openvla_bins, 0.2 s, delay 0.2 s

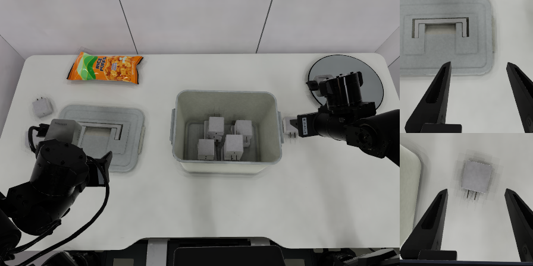R 266 -33 633, -10 -14 99, 99 -15 7, 61. L -219 43 523, 4 -37 93, 100 6 -2, 61. Camera 673, 0 -38 -92

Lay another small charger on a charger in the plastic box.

127 129 130 127 128 128 164 128 128 128 128 128 128 162
